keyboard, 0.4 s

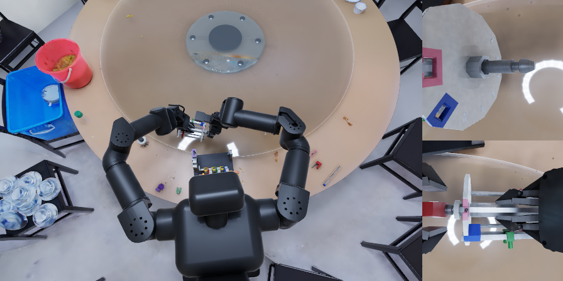R -23 1128 450, -32 95 6, 17 -1 98, 49. L -132 1151 471, 42 90 -8, 18 0 98, 20. Camera 1258, -2 94 33, 100 2 0

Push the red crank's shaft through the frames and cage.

R> a2 f5 L> x20
